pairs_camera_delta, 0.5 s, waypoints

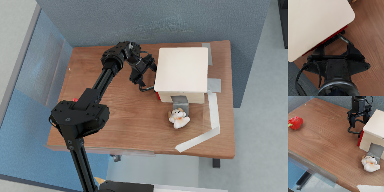R 11 -63 819, 39 44 81, -63 77 -11, 50. Camera 770, -21 -43 -88

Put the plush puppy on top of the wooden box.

position x=-34 y=+30 z=-29 rotation rx=+3.3 ry=-3.7 rz=-0.3 grip=+1
